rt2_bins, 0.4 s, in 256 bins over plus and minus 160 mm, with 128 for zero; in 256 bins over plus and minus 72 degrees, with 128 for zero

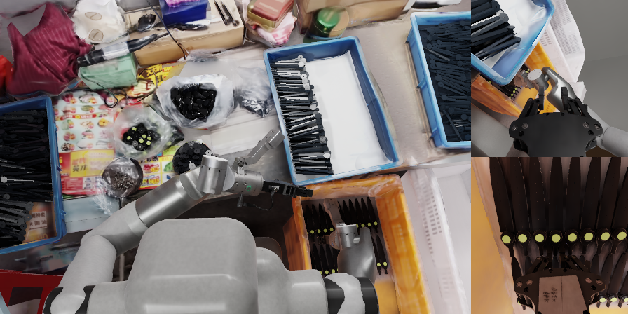R 189 -375 -283, 15 2 -99, 10 -100 0, 11. L 258 -224 159, -4 -88 -47, -44 -41 80, 27. Camera 25 -38 1141, 32 -2 -95, -3 -100 1

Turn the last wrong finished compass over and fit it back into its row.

0 125 126 146 128 128 128 205 128 128 128 128 128 128 152
